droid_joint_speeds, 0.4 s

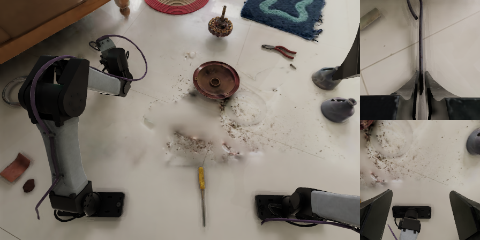R joints -11 86 110 -87 -6 -10, 276 -353 306, 47 1 -88, 1 -100 -1, 87. L joints -7 136 73 46 -44 -11, 566 352 19, 77 60 -21, 61 -79 -2, 8. Camera 42 23 580, 40 2 -91, 2 -100 -1

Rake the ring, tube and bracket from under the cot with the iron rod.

[0.00, 0.00, 0.00, 0.00, 0.00, 0.00, 0.00, 0.00, 0.02, -0.01, 0.01, 0.01, -0.01, 0.70]
